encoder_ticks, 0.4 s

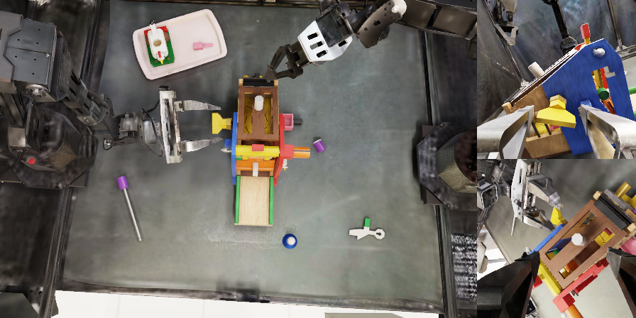R joints -20 -7 13 -158 -49 -159, 100 -30 257, -8 64 -76, 60 -59 -55, 62. L joints 5 22 70 -1 -93 21, 41 89 117, 9 -100 2, -93 -10 -36, 55. Camera -225 26 863, 25 2 -97, 5 -100 0
1818,1974,2194,256,1485,238,62,2104,2301,2841,2033,985,2288,55

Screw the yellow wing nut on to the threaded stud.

1818,1974,2194,256,1485,238,63,2136,2277,2850,2063,1009,1692,56
